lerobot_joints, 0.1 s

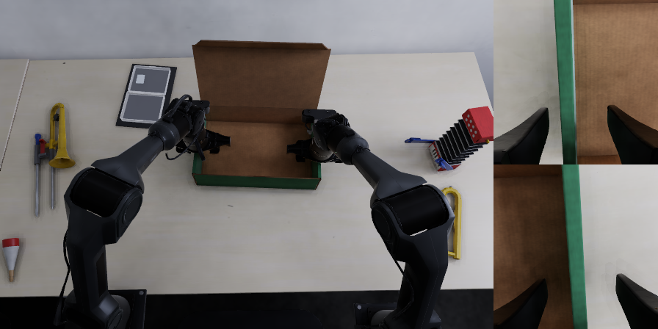R joints 22 122 -81 -8 47 27, 406 -158 41, 18 -4 -98, 0 -100 4, 69. L joints -21 124 -87 1 52 -22, 410 147 50, 13 -1 -99, 1 -100 1, 58. Camera 9 -2 911, 39 3 -92, 5 -100 -1
{"right_j1.pos": 22.2, "right_j2.pos": 121.9, "right_j3.pos": -81.2, "right_j4.pos": -7.7, "right_j5.pos": 46.8, "right_j6.pos": 27.3, "right_grip.pos": 69, "left_j1.pos": -21.4, "left_j2.pos": 123.5, "left_j3.pos": -86.5, "left_j4.pos": 1.1, "left_j5.pos": 52.0, "left_j6.pos": -22.5, "left_grip.pos": 58}

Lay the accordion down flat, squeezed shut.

{"right_j1.pos": 22.3, "right_j2.pos": 115.5, "right_j3.pos": -87.3, "right_j4.pos": -6.8, "right_j5.pos": 57.0, "right_j6.pos": 25.8, "right_grip.pos": 100, "left_j1.pos": -20.8, "left_j2.pos": 117.7, "left_j3.pos": -91.5, "left_j4.pos": 1.4, "left_j5.pos": 63.4, "left_j6.pos": -21.6, "left_grip.pos": 60}
